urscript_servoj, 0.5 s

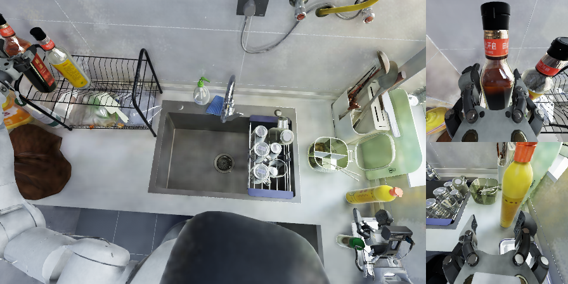R joints -138 -48 134 -108 -38 -31 -1, 351 -479 144, 94 25 -22, 26 -97 0, 84. L joints 89 -21 -130 -71 22 -21 -31, 480 736 402, 97 19 -16, 20 -98 1, 64. Camera 185 38 931, 31 9 -95, 28 -96 0
servoj([-2.4089, -0.8402, 2.3421, -1.8894, -0.6663, -0.5331, -0.0153]) # right
rq_move(77) # right
servoj([1.5618, -0.3623, -2.2615, -1.2360, 0.3812, -0.3595, -0.5357]) # left
rq_move(120) # left

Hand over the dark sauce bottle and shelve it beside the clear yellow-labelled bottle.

servoj([-2.3764, -0.8068, 2.3339, -1.8367, -0.6533, -0.5416, -0.0223]) # right
rq_move(78) # right
servoj([1.5792, -0.3798, -2.2322, -1.2322, 0.4030, -0.3405, -0.5187]) # left
rq_move(204) # left
